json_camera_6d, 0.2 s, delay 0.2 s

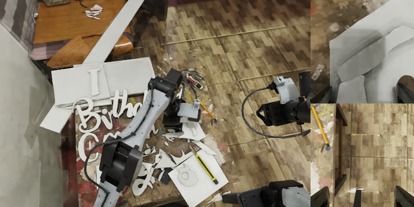R 373 24 651, -10 2 100, 97 -21 10, 68. L 101 73 787, 44 53 73, -19 85 -50, 65. Camera 803, 0 -43 -90
{"right": {"position": [0.373, 0.024, 0.651], "rotation": [-0.216, -0.976, -0.002, 0.972, -0.215, 0.098], "gripper": 0.068}, "left": {"position": [0.101, 0.073, 0.787], "rotation": [0.878, -0.077, -0.472, -0.193, 0.846, -0.497], "gripper": 0.065}}

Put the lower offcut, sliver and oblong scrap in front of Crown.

{"right": {"position": [0.373, 0.024, 0.651], "rotation": [-0.216, -0.976, -0.002, 0.972, -0.215, 0.098], "gripper": 0.068}, "left": {"position": [-0.005, 0.114, 0.735], "rotation": [0.887, -0.206, -0.413, -0.017, 0.880, -0.475], "gripper": 0.058}}
